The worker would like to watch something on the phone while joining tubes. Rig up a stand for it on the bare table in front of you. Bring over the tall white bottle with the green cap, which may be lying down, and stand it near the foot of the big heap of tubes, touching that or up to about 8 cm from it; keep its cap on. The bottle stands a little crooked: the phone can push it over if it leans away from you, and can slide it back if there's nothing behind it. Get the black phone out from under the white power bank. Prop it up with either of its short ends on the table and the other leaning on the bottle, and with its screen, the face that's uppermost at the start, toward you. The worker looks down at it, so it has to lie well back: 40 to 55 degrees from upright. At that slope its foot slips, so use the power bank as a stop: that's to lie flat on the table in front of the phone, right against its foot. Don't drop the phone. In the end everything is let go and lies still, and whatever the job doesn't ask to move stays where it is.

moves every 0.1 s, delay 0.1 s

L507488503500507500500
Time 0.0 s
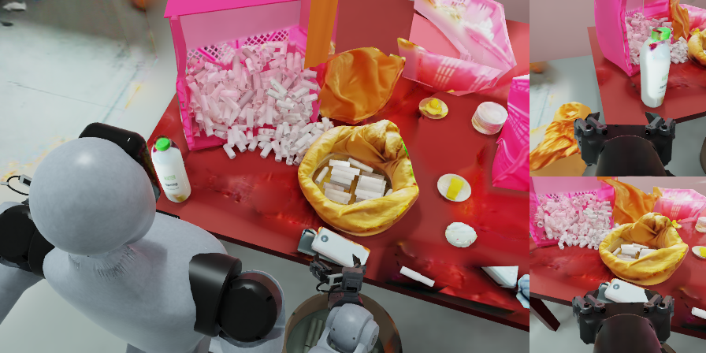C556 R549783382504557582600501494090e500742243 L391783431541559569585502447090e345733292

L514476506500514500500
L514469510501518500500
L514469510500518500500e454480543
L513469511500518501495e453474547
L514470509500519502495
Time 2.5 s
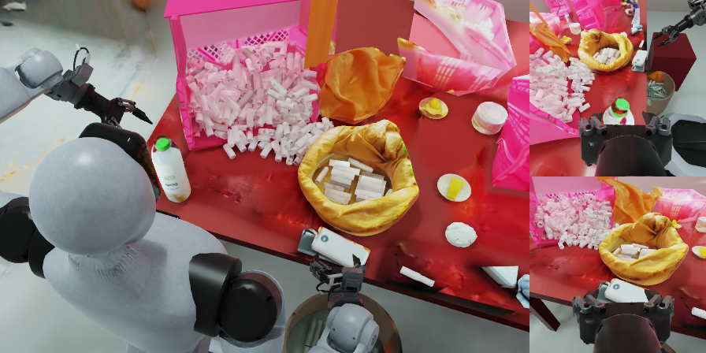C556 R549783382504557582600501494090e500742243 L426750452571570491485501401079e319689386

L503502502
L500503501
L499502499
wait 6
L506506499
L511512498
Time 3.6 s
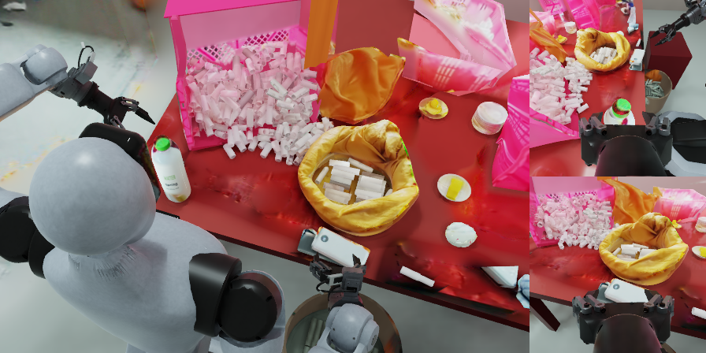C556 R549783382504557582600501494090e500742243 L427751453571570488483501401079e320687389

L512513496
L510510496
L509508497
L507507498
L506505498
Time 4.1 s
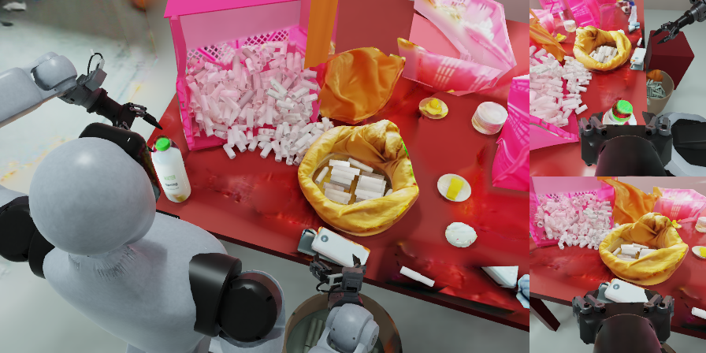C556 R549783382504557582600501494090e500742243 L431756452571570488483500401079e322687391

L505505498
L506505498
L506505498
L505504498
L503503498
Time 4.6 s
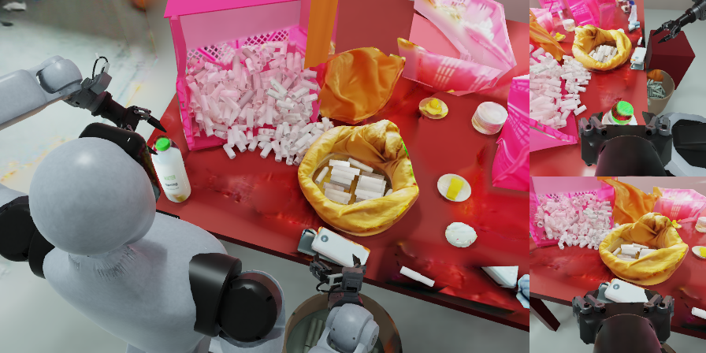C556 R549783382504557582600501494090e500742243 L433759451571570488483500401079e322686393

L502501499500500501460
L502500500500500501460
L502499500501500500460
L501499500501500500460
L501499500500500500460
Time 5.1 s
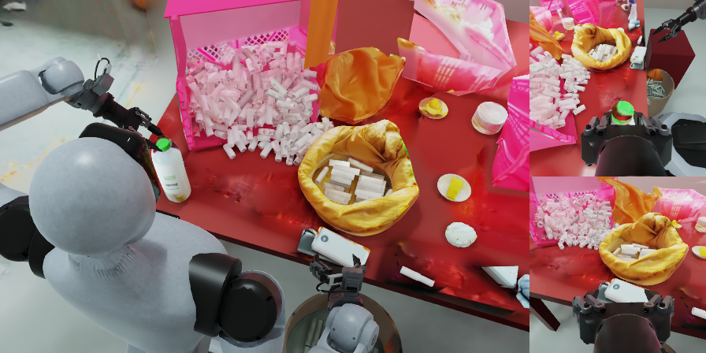C556 R549783382504557582600501494090e500742243 L434759451570570488483500401041e323686393

L501499500500500500460
L501499500500500500460
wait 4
L500487501500494500490
L500474501500489500490
L502462501502486498490
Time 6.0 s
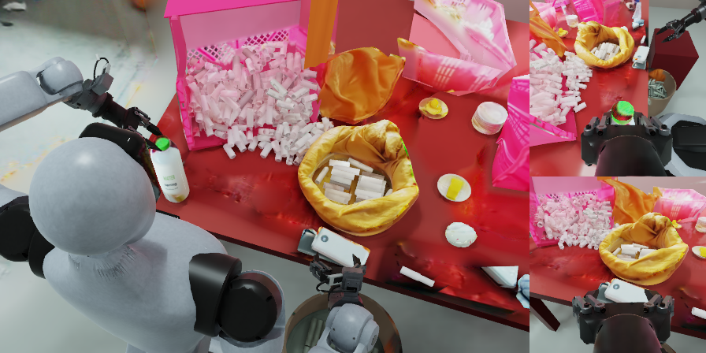C556 R549783382504557582600501494090e500742243 L433756451570571493492498400041e321687390

L504459501502485499490
L503474499501492499490
L503488499
hold
hold
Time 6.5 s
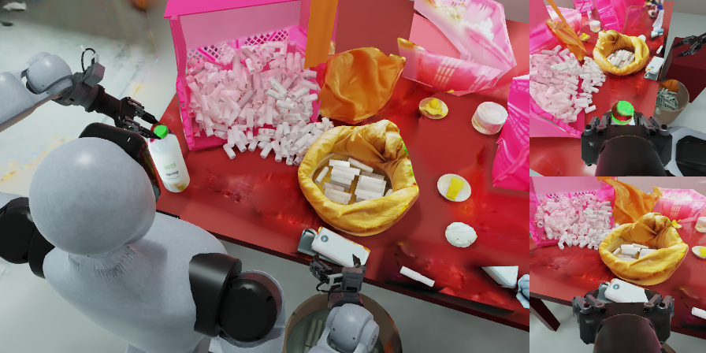C556 R549783382504557582600501494090e500742243 L434746451571570503505500400041e318689384

hold
L513499504501492500490
L527500507501485500490
L536500502500485500490
L537502501500485500490
L523502499500492500490
L523502498500492501490
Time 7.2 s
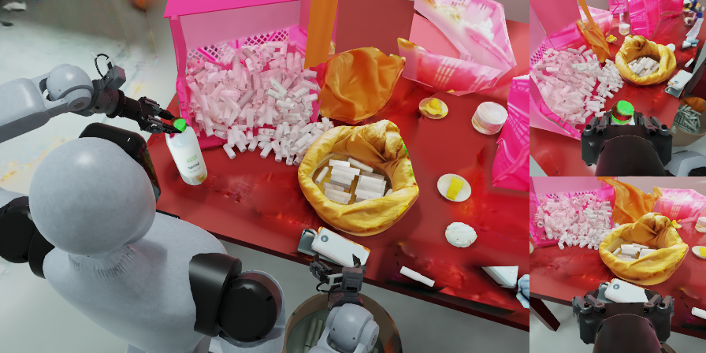C556 R549783382504557582600501494090e500742243 L448745455568570522530500405041e321686390

L529502507500484500490
L523501500501492500490
L522504500500492501490e519477522
L528503510500484500490e531467534
L535504510501484501490
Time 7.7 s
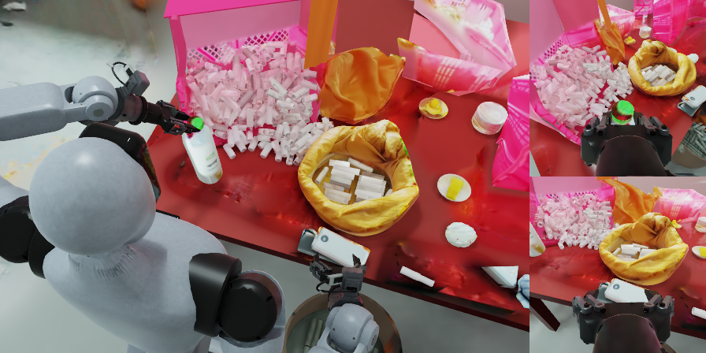C556 R549783382504557582600501494090e500742243 L461746459561569538554499416041e330679401

L533507511501484501490
L521505507500491501490
L521505510500491501490
L525506518501485500490
L522504511501490500490
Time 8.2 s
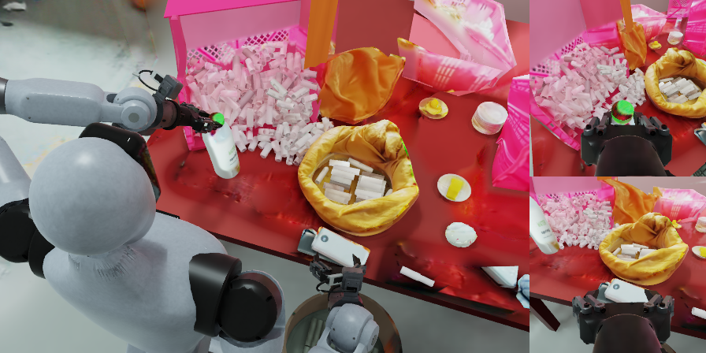C556 R549783382504557582600501494090e500742243 L474749465549570552573500432041e350670417

L520505511500490500490
L523506519500485500490
L522504513501490500490
L518504512501492500490
L516506513500490500490
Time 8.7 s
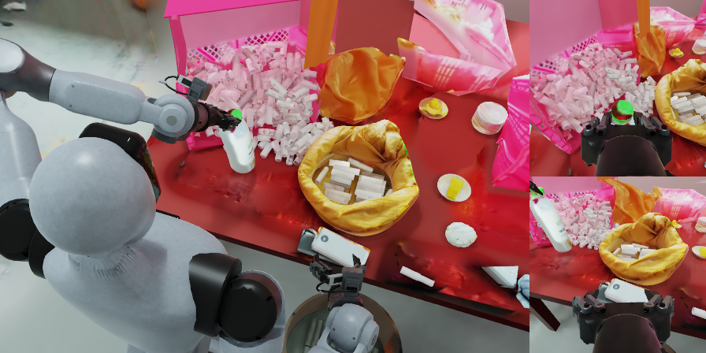C556 R549783382504557582600501494090e500742243 L482752471538570561585500447041e370668428

L518505512500491500490
L513503510501492500490
L508505507501496500490
L504508503
L501508503
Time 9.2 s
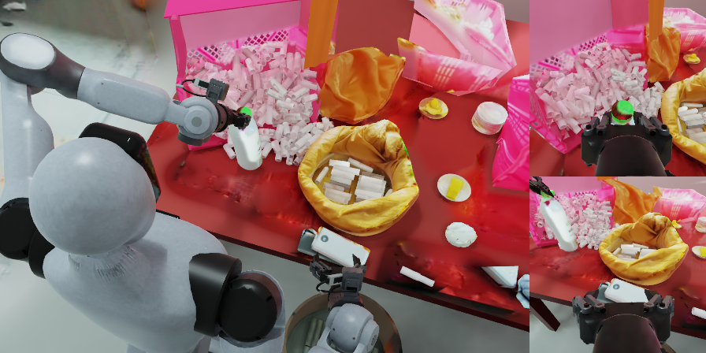C556 R549783382504557582600501494090e500742243 L488755474531570564590500456041e381669431

L501508502
L502507502
L501507502500499500490
L501506502
L501506501
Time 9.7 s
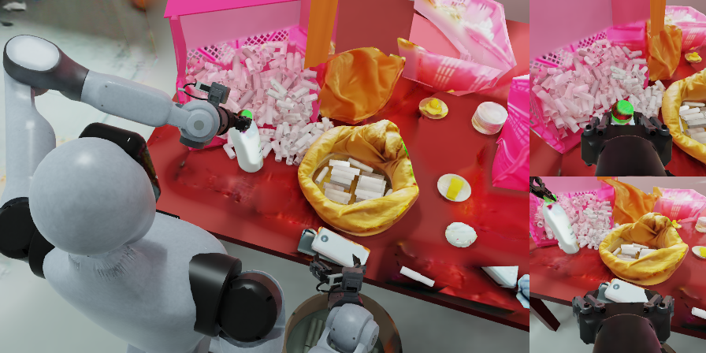C556 R549783382504557582600501494090e500742243 L489758474531570564590500456041e382671432

L500503502
L500501502
hold
hold
hold
hold
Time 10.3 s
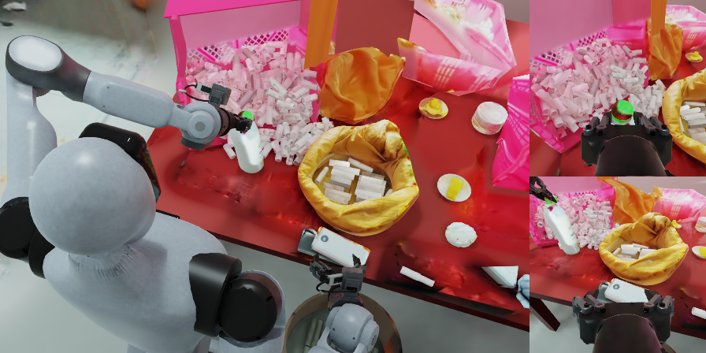C556 R549783382504557582600501494090e500742243 L489759475531570564590500456041e382672432

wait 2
L499500500500500500536
L499500500500500500536
L500501500500500500532
L500501499500500500513
hold
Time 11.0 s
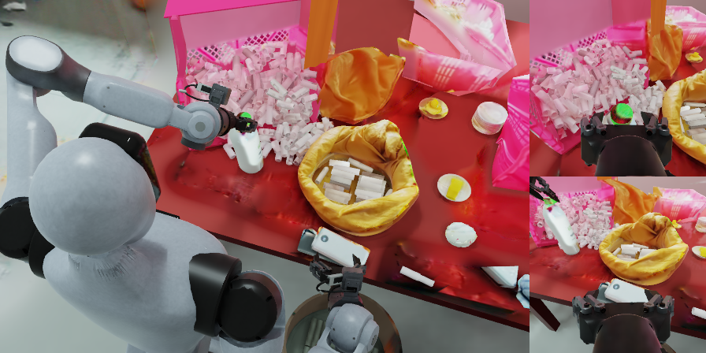C556 R549783382504557582600501494090e502742244 L489759475531570565590500456075e382671432

hold
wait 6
R506504503498493499500 L495489491
R512509506496485498500 L490478482
R514507505497489498500 L495479486
R515508504497489498500e548485504 L490482490500506500500
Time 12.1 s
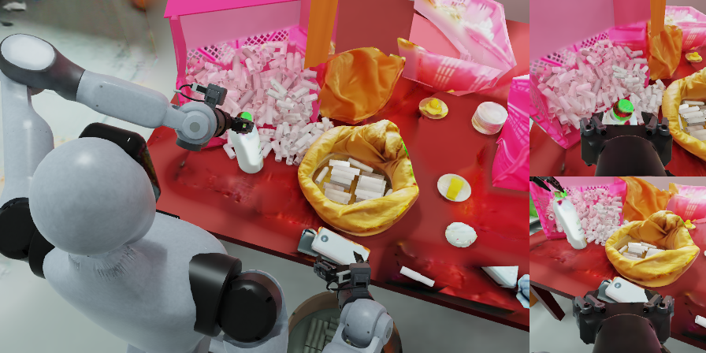C556 R552785384494560580600500508090e516739245 L486753471531570565590500457075e376669430

R514510507497484497500e561479508 L479483490500511500500
R520515506495482496500 L473484495500516500500
R519515506494482497500 L472493497499519501500
R519513507494482497500 L469495502500518501505
R520513507495483497500 L469495502500518501505
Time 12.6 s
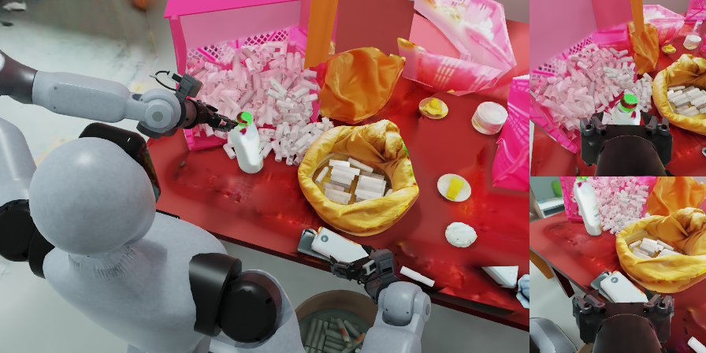C556 R558790388473566570592496539090e544731254 L475748468547571553573502432077e354669420

R519514507495483497500 L470495502499518501505
R517515507495482497500 L469495503499517500500
R513515507495482497500 L468494506499517500500
R509517507494482497500 L468495506499517501500e476499474
R502518507494482497495 L469494507500517501500e483493478
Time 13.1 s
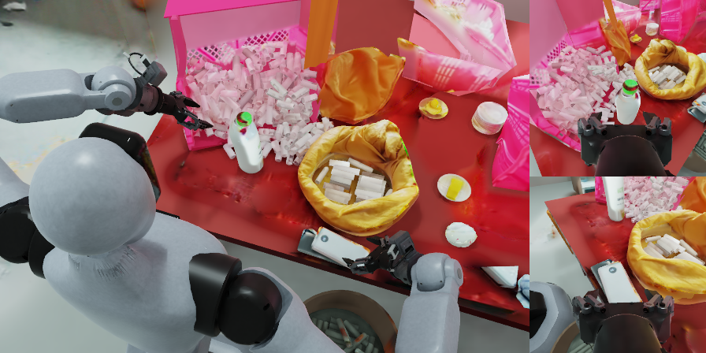C556 R564797392456573552573496568090e566721271 L460747467562572531544501410081e335674406

R498518507495482497495 L468494507500517501500
R495519506494482497493 L467495508500517501506
R495519507494482497500e508526537 L468494508500517500506
R496510508498489499500 L480496508500508500500e500491496
R498502508 L482496508500507501500e503488499
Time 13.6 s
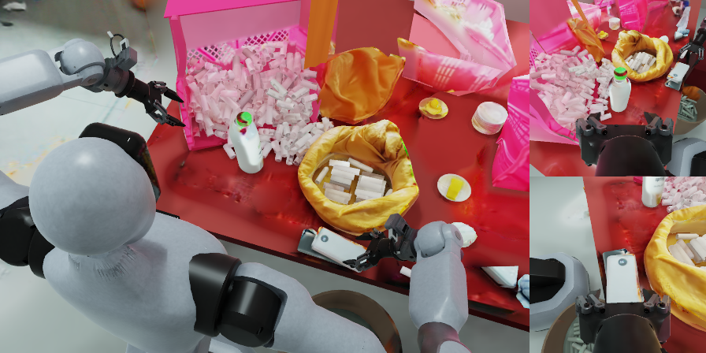C556 R561805395446578531550500587083e577717289 L447745468567573512517501401086e330672400

R502500501 L482496502500512501500
Re503492501 L479496507500510501500
Re503491501 L487498506500505501500
L491497504500504500500
L491497502500506500500
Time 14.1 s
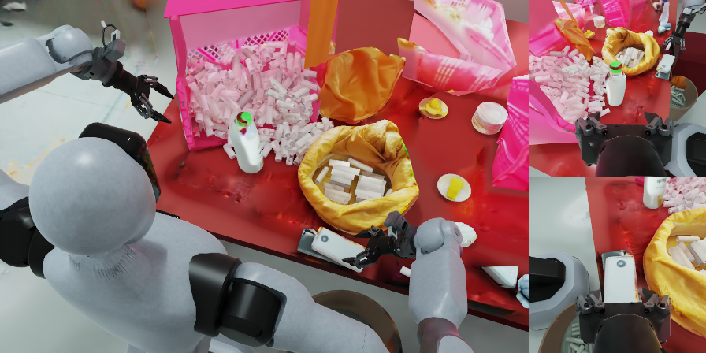C556 R561805395446578531550500587083e577718291 L440744468567574501500501400086e331669400

L489498503500505500500
L491499503500504501500
L492500502499504501500
Re503491501 L493500502500504500500
Re503491502 L493500502500503500500
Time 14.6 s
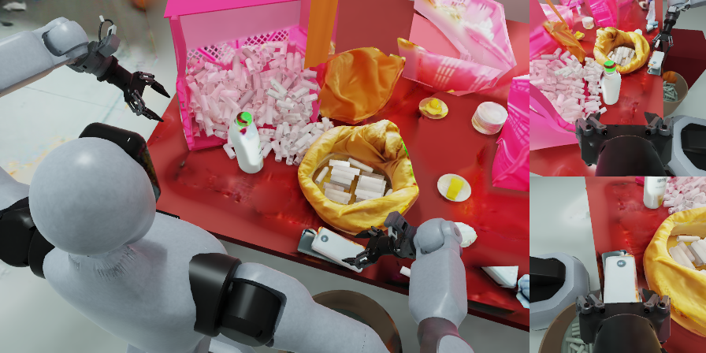C556 R561805396446578531550500586083e577717291 L437743468567574495491501400086e332669401

L493500501499503500500
L495500502
L497501502
hold
hold
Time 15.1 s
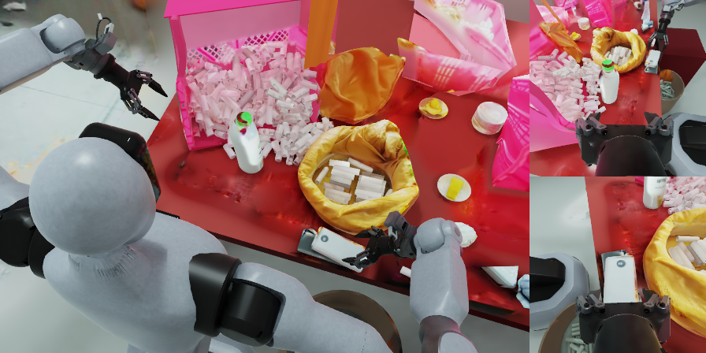C556 R561805395446578531550500587083e578716291 L435743469567574493489501401086e333669402

hold
hold
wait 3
R500508500
R500514499
R499516498
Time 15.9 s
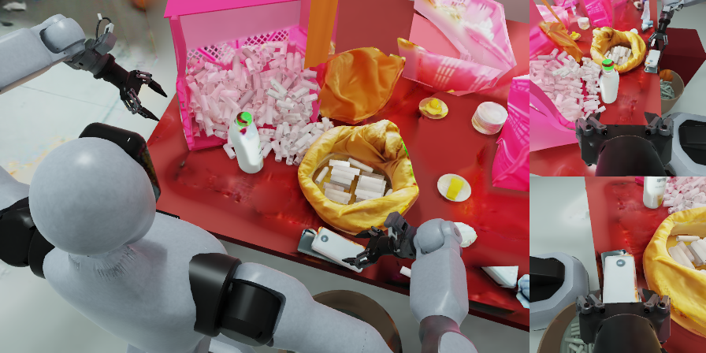C556 R561808395446578531550500587083e578717292 L435743469567574493488500401086e333669402

R500511498
R498508500
R497507501
R496507502
R497506502
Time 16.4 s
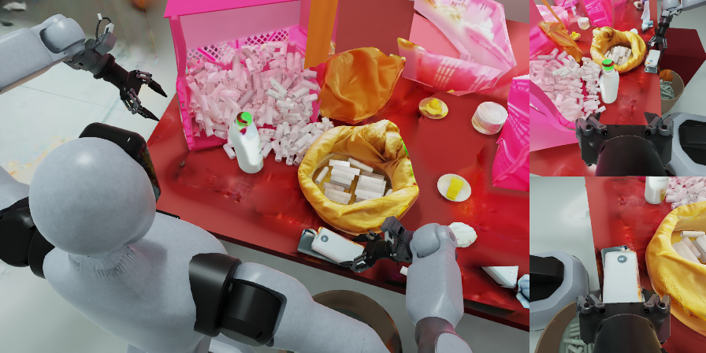C556 R560812396446578531550500587083e577720292 L435743469567574493488500401086e333669402

R497506502e501500502
R497506502e501499502
R497504501
R499502500500501500460
R499501500500501500460
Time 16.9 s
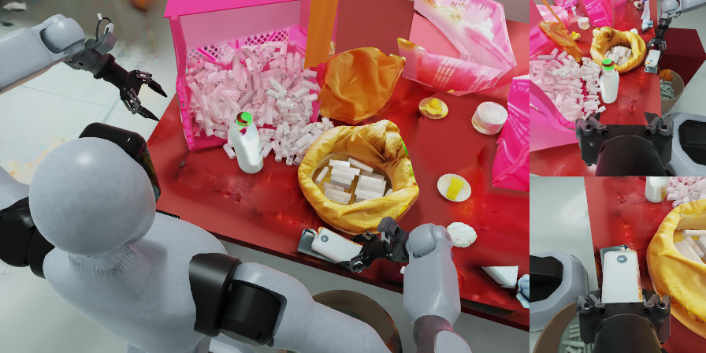C556 R559814397447578532551499586073e577720293 L435743469567574493488500401086e333669402

R499501499499500500460
R499501499499500500460
R499501499500500500460
hold
hold
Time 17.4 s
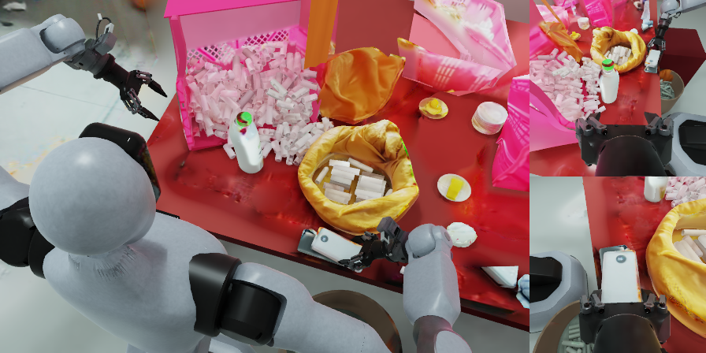C556 R559814397447578532551499586073e577719293 L435743469567574493488500401086e333669402

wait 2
R498488498
R496476496
R497479500
R499490503
R499497502
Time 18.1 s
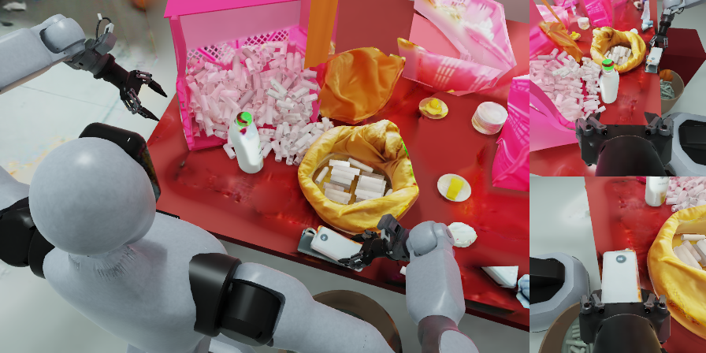C556 R558809395447579531551500586073e578715291 L435743469567574493488500401086e333669402

R500497503
R501496503
R501496503
R501497503
R501498502
R500498502
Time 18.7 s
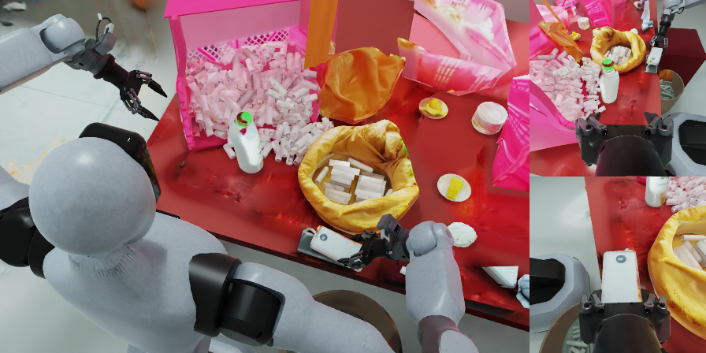C556 R558808395447579531551500586073e578715291 L435743469567574493488500401086e333669402

hold
hold
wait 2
R486499504499499500490
R473497508499498500490
R462496510501497500490
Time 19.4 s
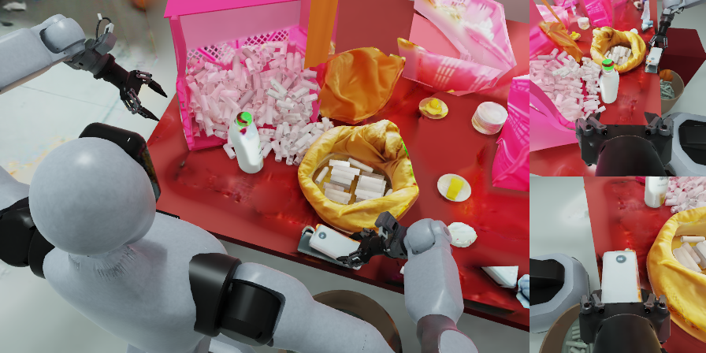C556 R553807397447579531550500586073e578716292 L435743469567574492488500401086e333669402

R462497510500497500490
R464497508500497500490
R464498510500496501490
R465500511500496500490
R463500512500496500490
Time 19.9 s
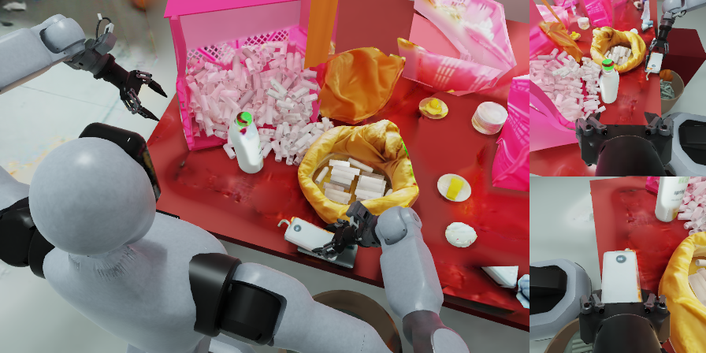C556 R536806403446579528546500589073e577723296 L435743469567574492488500401086e333669402

R464501513500495500490
R464502514500494501490
R466503514500495501490
R466504514500495500490
R465504514500494500490
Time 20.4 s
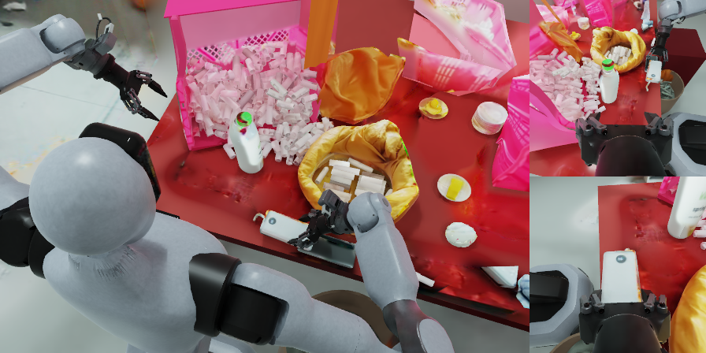C556 R519807410444579524539500592073e574735305 L435743469567574492488500401086e333669402

R465504515500494501490
R467505515500494500490
R468505515500495500490
R467504514500495500490
R467505514500494500490
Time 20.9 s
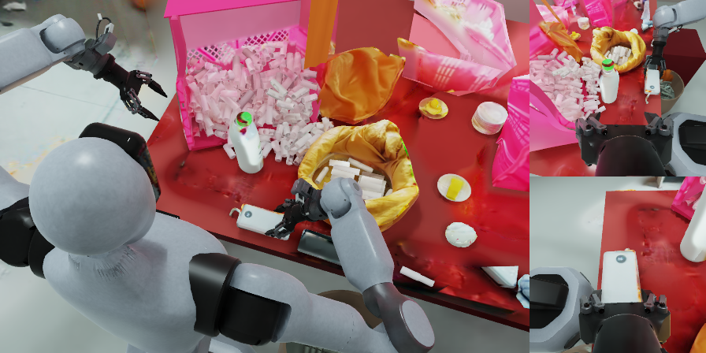C556 R503809418441579519530500595073e569744318 L435743469567574492488500401086e333669402

R466506514500494500490
R468506514500495500490e493506531
R471505512499495500490e495502528
R477505511499496500490
R481505509500497500490
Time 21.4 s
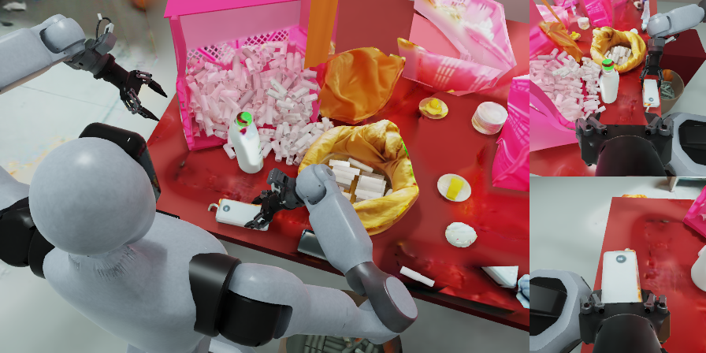C556 R487810425440579513521500598073e565748330 L435743469567574492488500401086e333669402

R485505506500497500490
R491504503e500496511
R495507501e503494507
R499510500
R498510499
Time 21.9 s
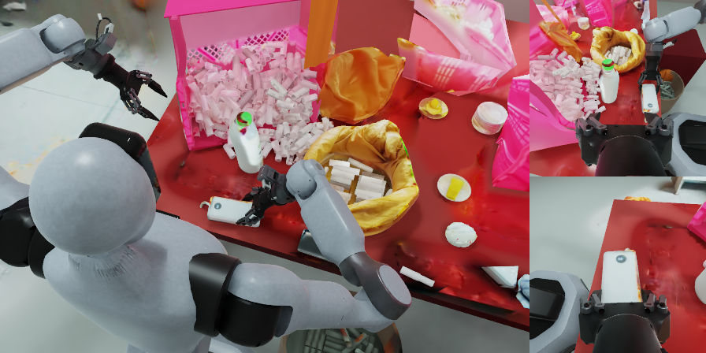C556 R483813427439579512519500598073e564749336 L435743469567574492488500401086e333669402

R497508500
R496508499
R497509499
R497509499e501498504
R498508499e502497504
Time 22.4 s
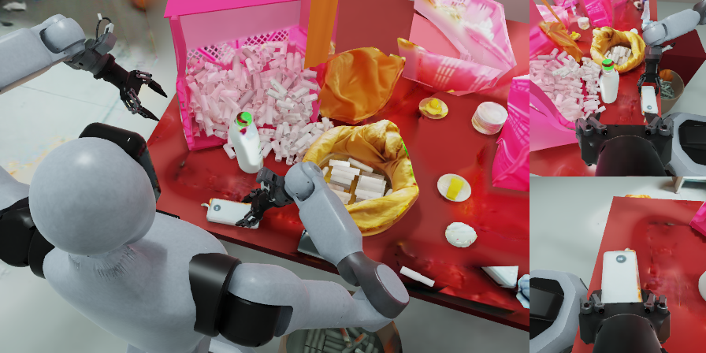C556 R482816427439578512519500598073e563749336 L435743469567574492488500401086e333669402

R499504498
R500502499
R500502499
R500502499
R500502499
R500502499
R500502499
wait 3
R500501497
R499501495
R499501495499500500514
R499501496499500500512
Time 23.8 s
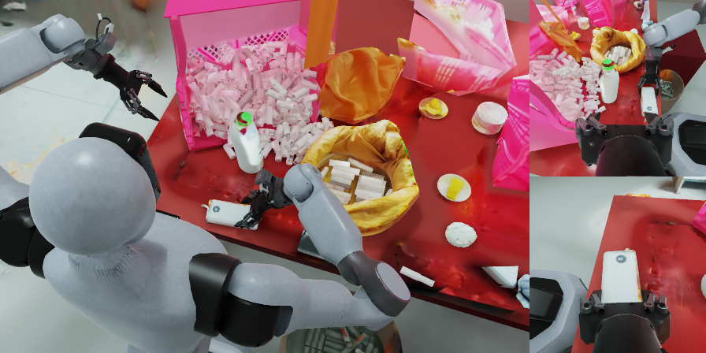C556 R482817427439578512519499598073e564748337 L435743469567574492488500401086e333669402

R499500497499500500511
R500499499
hold
hold
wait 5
R509488498
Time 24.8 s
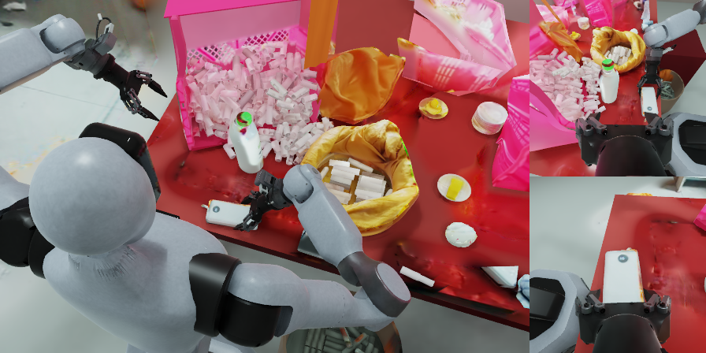C556 R481817426439579512519500598084e565747336 L435743469567574492488500401086e333669402

R519476496
R529476496500501497500
R531481494500502495500
R530485492500501495500
R531490490499501494500
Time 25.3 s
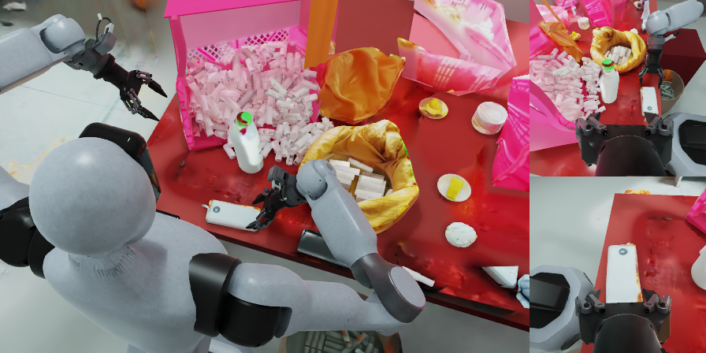C556 R495808422443582511521501598084e570740331 L435743469567574492488500401086e333669402

R533495489499502492500e515477490
R535497488499502491500e515475489
R521499492499501495500
R520499492499501495500
R528499488498501493500
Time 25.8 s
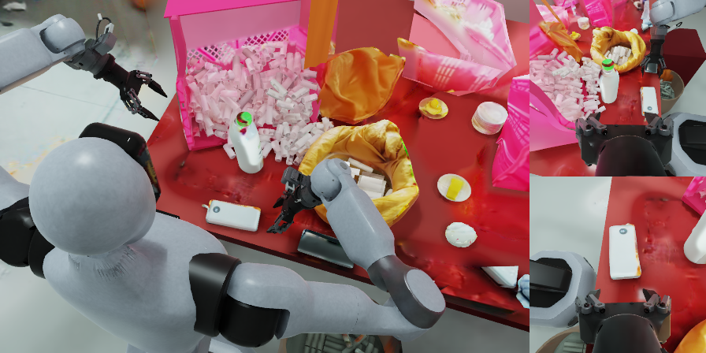C556 R508806417453588511524501597084e576731326 L435743469567574492488500401086e333669402

R536498487498502491500
R521499493499501494500
R520499492499501495500e507483495
R528499489498501493500e508479493
R537499487498502491500
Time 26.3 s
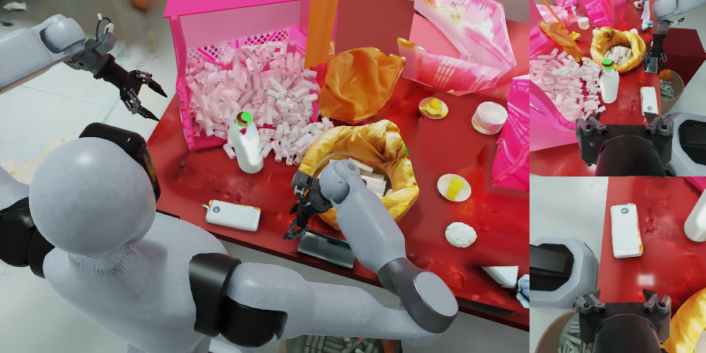C556 R523805411465593509527501596084e579725321 L435743469567574492488500401086e333669402

R520499492499501495500
R521500492499501495500
R528501489498502493500
R533501488498502492500
R521500492499501495500e504486496
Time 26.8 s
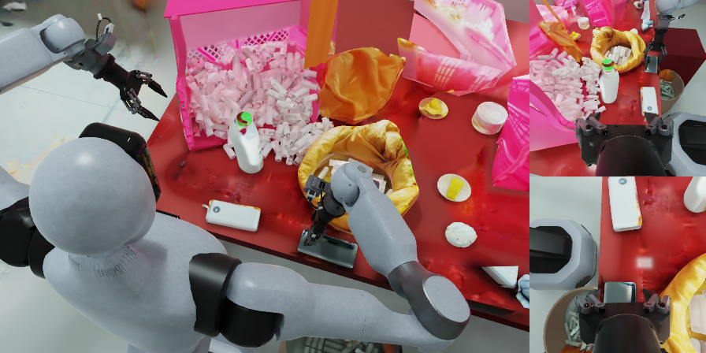C556 R537806406476597507530500595084e581718317 L435743469567574492488500401086e333669402

R516505494499501496500e503489498
R515508495499500497500
R514509495499500497500
R514508496
R510507496
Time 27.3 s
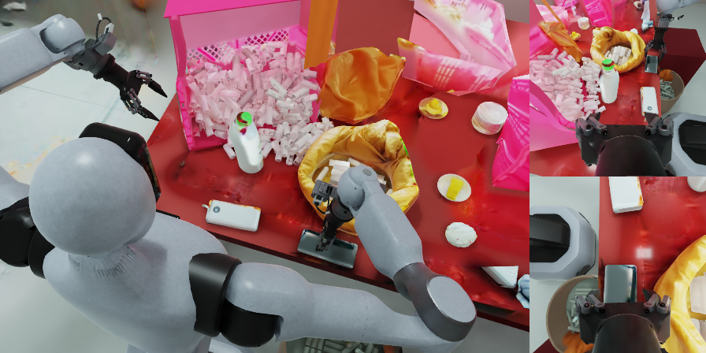C556 R544808403481598506531500595084e582715315 L435743469567574492488500401086e333669402

R509506497499501498500
R507505498
R506505498e501494500
R507504498e502493500
R508503498
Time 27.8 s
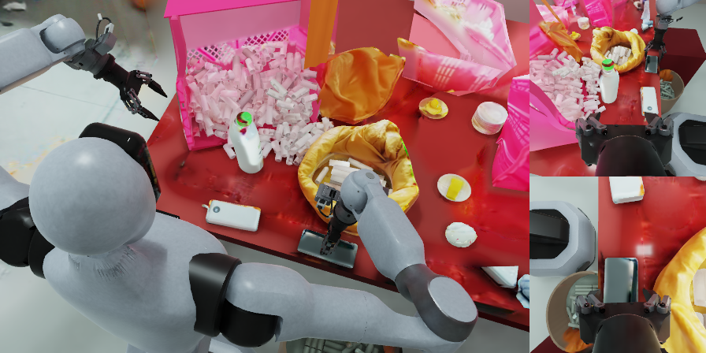C556 R547810402482598505531500595084e582714315 L435743469567574492488500401086e333669402

R506503499500500499500
R503502500
R502501500
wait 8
R499506500500501499500
R499511500
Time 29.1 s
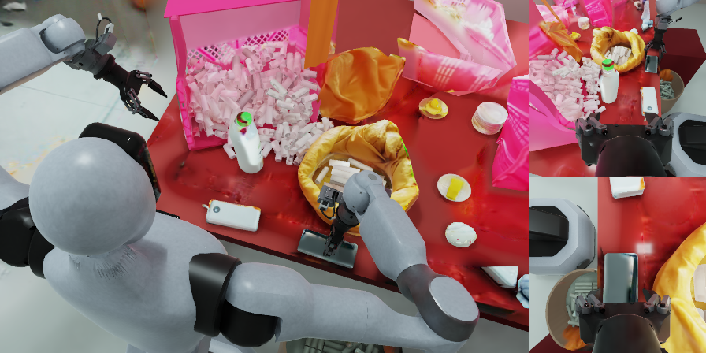C556 R549811402484599506532499595084e583713314 L435743469567574492488500401086e333669402

R497512499
R498509499
R498508499500501501500
R498508499
R497507499
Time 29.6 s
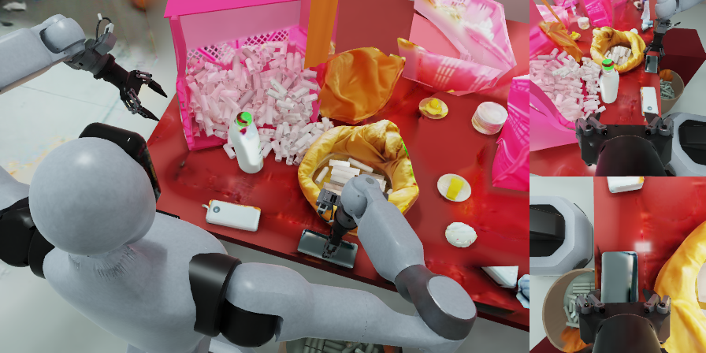C556 R549816402484598506533499594084e582715315 L435743469567574492488500401086e333669402

R497507500
R497507499
R498505498499500500460
R498502499499500500460
R498501500500500500460
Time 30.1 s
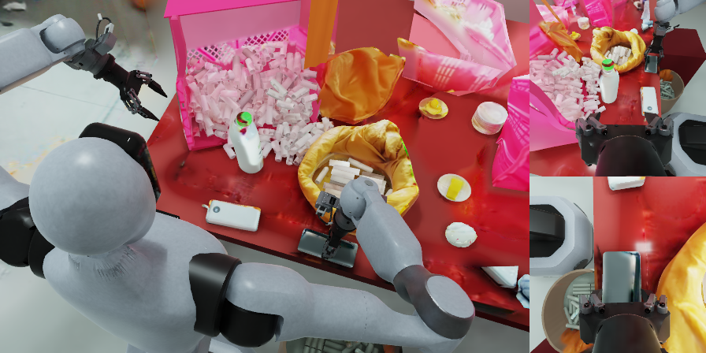C556 R548818402484598506533500594074e582716316 L435743469567574492488500401086e333669402

R498501500500500500460
R499501500500500500460
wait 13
R496486498
R492471497
R484466506504504504490
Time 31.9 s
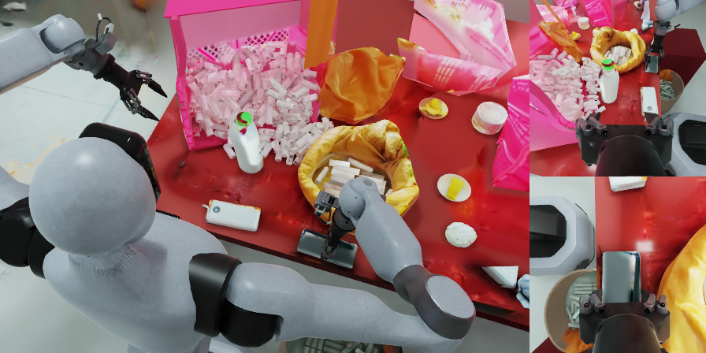C556 R547814400484599505533501594074e582715314 L435743469567574492488500401086e333669402

R476471514507507509490
R472479515508509512490
R470483516508510513490
R482490509505505508490
R482490509505505508490
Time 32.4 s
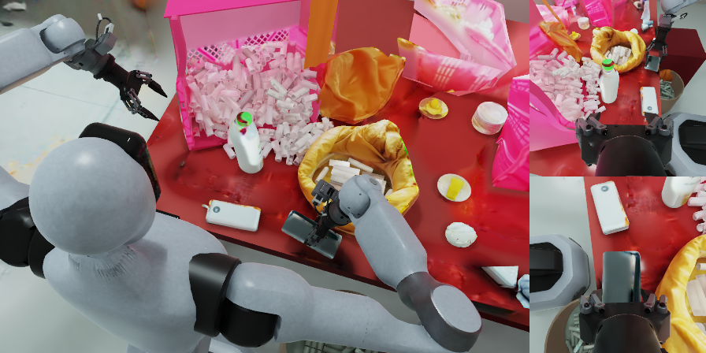C556 R534804407469593519546497589074e582713309 L435743469567574492488500401086e333669402

R475487514507509512490
R481490509505505508490
R482490510505505508490
R475486517508508512490
R471486519508510514490
